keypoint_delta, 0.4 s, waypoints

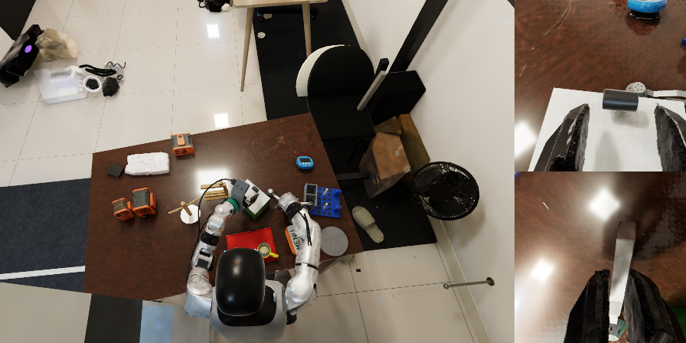R 102 1113 414, 0 95 30, -73 20 -65, 9. L -35 1023 433, 61 43 67, 73 1 -68, 49. Camera 1135, -1 89 46, 100 1 0

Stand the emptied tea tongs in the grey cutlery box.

R502460490496500496509497507 L500500500503500497497500503
